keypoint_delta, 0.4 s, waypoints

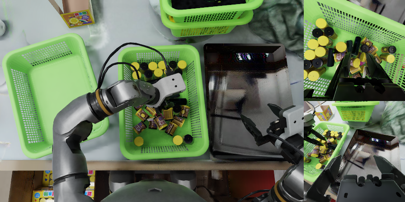R 286 538 84, -33 60 73, 93 8 35, 82. L 60 621 136, 53 85 9, 35 -12 -93, 34. Camera 708, 1 98 21, 100 -1 0

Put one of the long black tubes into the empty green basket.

L517501506496502504503498497
